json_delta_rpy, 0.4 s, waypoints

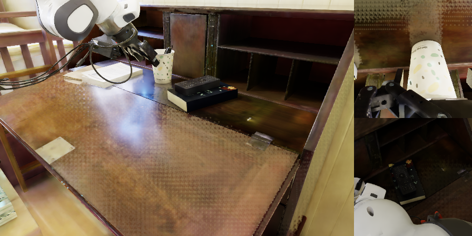R 589 -55 71, 63 -6 -77, 10 100 0, 84. Camera 62 -665 281, 65 60 -47, 67 -74 -1

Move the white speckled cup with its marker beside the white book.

{"arm": {"position": {"x": 32.2, "y": -3.4, "z": -9.8}, "rotation": {"roll": -0.1, "pitch": -0.4, "yaw": 0.1}}}
